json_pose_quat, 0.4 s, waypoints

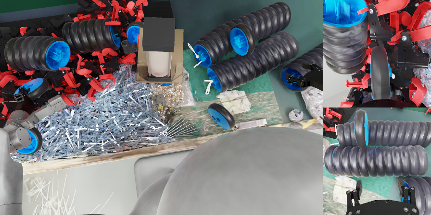R 358 -445 240, 75 28 -60, 35 -94 1, 71. L 454 510 166, 78 12 -61, -59 -19 -79, 31. Camera 115 74 944, 26 -4 -96, -17 -99 0
{"right": {"position": [0.358, -0.445, 0.240], "rotation": [0.075, -0.880, -0.164, -0.440], "gripper": 0.071}, "left": {"position": [0.454, 0.510, 0.166], "rotation": [0.320, -0.709, 0.551, -0.303], "gripper": 0.031}}

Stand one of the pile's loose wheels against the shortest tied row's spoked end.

{"left": {"position": [0.435, 0.507, 0.195], "rotation": [0.326, -0.706, 0.551, -0.304], "gripper": 0.016}}
